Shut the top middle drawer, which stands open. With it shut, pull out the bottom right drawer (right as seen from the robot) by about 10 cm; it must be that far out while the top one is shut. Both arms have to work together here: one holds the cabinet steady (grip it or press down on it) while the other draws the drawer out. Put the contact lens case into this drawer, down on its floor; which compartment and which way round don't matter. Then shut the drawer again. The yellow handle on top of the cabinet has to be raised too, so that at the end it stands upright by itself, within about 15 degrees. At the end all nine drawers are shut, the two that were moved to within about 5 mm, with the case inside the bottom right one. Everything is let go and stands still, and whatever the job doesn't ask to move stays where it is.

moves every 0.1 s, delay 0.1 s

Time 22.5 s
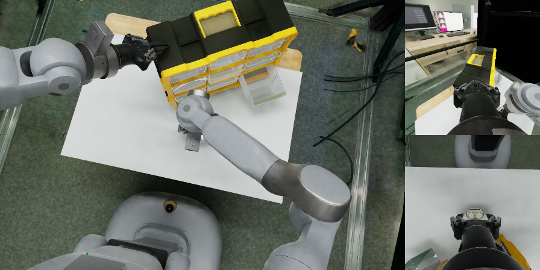C579 R501756298499600500401499516089e559646243 L480679345562561549561500421005e352607277

R498501499e501495504 L497507497
L497507497
L497507497
L497507497
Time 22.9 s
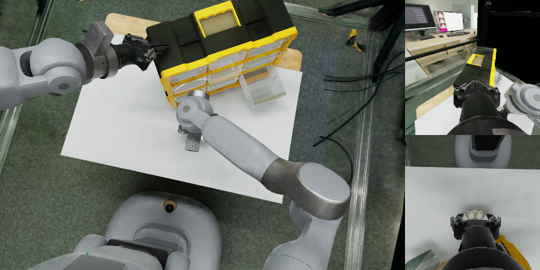C579 R501757298500600500401500516089e559645243 L480679345562561549561500421005e352607277

L497507497
L497507497
L497507497
R500498500501500500467 L497507497
R500496500501500500467 L497507497
R501497500500499500477 L497507497
R502500500500500500492 L497507497
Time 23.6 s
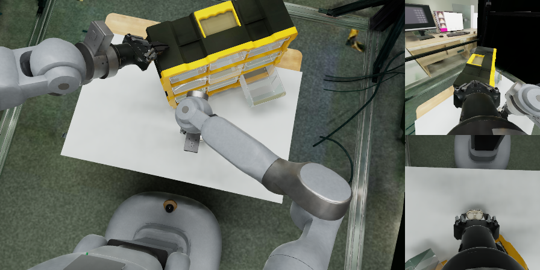C579 R500756298499600501401499516066e560645243 L480679345562561549561500421005e352607277

R502500500500500500492 L497507497
R502500500500500500492 L497507497
R502485500 L497507497
R501471500 L497507497
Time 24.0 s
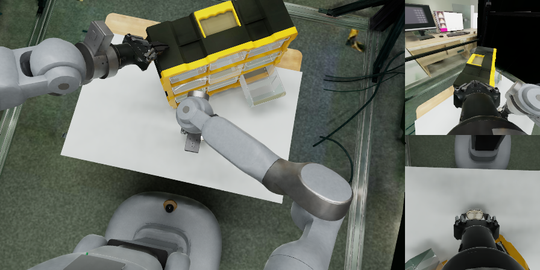C579 R501754297499600500401500516066e562643243 L480679345562561549561500421005e352607277

R512460509502497500490 L497507497
R523457515502493500490 L497507497
R536461519502491500490e527465500 L497507497
R539466521503490501490e527463499 L497507497
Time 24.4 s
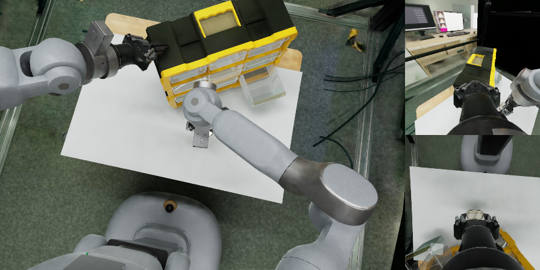C579 R508739302498600501400498507066e569635242 L480679345562561549561500421005e352607277

R544470521503490500490 L497507497
R545472521503490499490 L497507497
R539478521503491499490 L497507497
R534485520502492500490e506438518 L497507497
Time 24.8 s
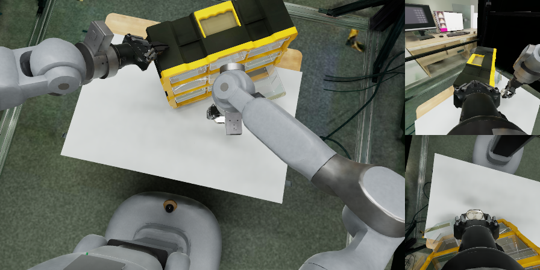C579 R524728310496600505400497492066e577619243 L480679345562561549561500421005e352607277

R536487519502492498490e499437520 L497507497
R540490523502493497490 L497507497
R536494523502493498490 L497507497
R535496523502493498490 L497507497
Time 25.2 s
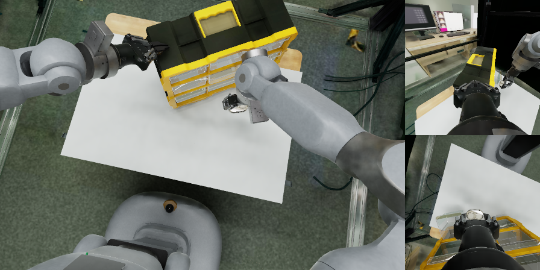C579 R536724319495600507402497480066e576600249 L480679345562561549561500421005e352607277

R533498523501493499490e487479513 L497507497
R531500523501494499490e487485513 L497507497
R529501522502496498490 L497507497
R522501517502497498490 L497507497
